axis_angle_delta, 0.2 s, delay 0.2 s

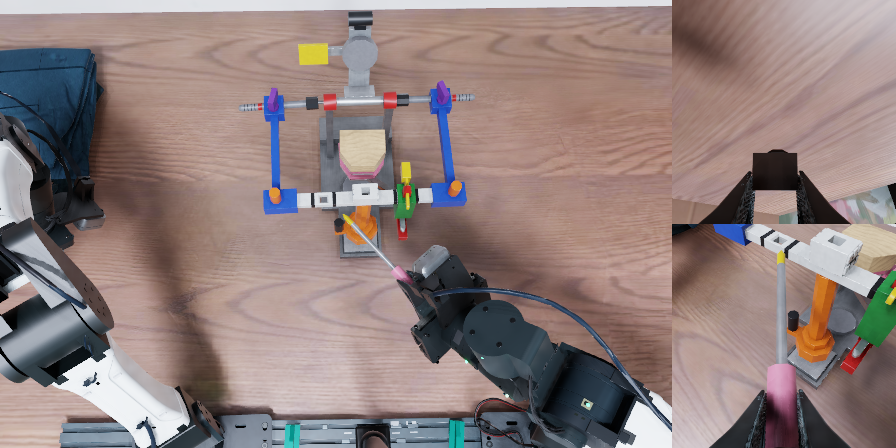R 189 -36 197, 66 57 -49, 65 -76 1, 13. L 260 497 84, -30 31 -90, -75 -66 2, 19. Camera 22 55 891, 33 0 -94, -1 -100 0

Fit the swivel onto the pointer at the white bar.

right position: 0.0 0.0 0.0; gripper: 0.0
left position: 1.3 -8.1 10.1; rotation: -0.63 -0.77 0.05 18.4; gripper: 0.9
